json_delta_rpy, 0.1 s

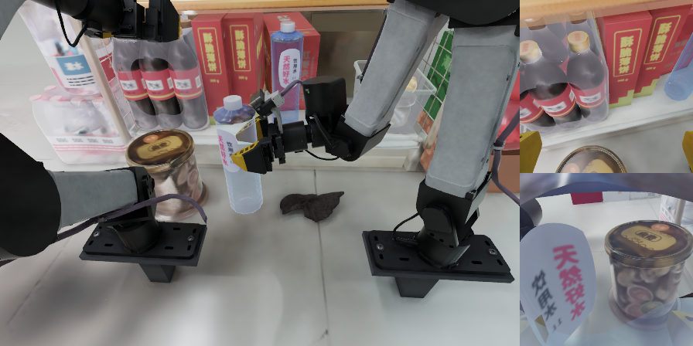R 167 90 94, -7 98 -18, 99 5 -9, 76. L 235 246 295, 85 -18 -50, -21 -98 0, 93. Camera -264 5 410, 74 8 -67, 8 -100 -4

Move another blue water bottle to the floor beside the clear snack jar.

{"right": {"position": {"x": -2.4, "y": 5.7, "z": -6.2}, "rotation": {"roll": -0.3, "pitch": 0.1, "yaw": 0.9}, "grip": 0.38}, "left": {"grip": 1.00}}
